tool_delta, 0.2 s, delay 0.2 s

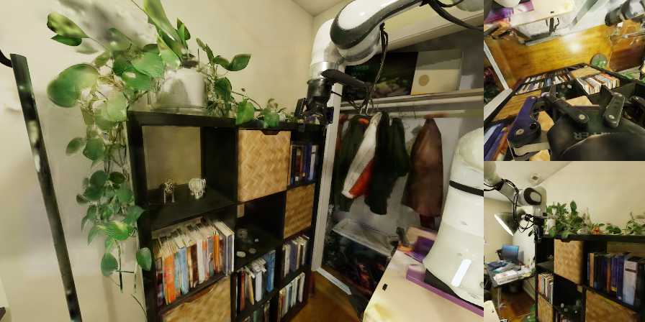R 240 9 571, -11 99 -8, -92 -13 -38, 88. Camera -46, 0 19 98, 100 -2 0

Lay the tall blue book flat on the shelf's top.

R476501500491498493500
